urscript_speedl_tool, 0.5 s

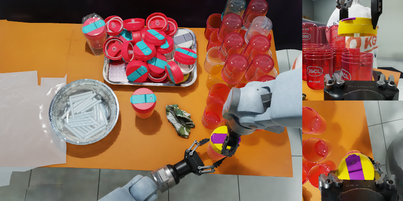R 225 929 243, -1 100 0, -25 -1 -97, 82. L 229 1027 244, 88 0 48, 48 0 -88, 72. Camera 1086, 0 93 37, 100 0 0

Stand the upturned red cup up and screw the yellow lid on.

speedl(in_tool([-0.008, 0.003, 0.016, 0.01, 0.01, -0.01]), a=5) # right
rq_move(79) # right
speedl(in_tool([-0.005, -0.001, 0.000, 0.00, 0.00, 0.00]), a=5) # left
rq_move(105) # left
